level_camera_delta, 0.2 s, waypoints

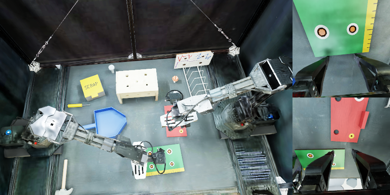R 125 880 260, 1 100 0, 99 -1 16, 40. L -56 971 117, -2 100 0, 8 0 -100, 58. Camera 983, -1 91 42, 100 2 0

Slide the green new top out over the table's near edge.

R500500500500500500501 L523499514500505499501
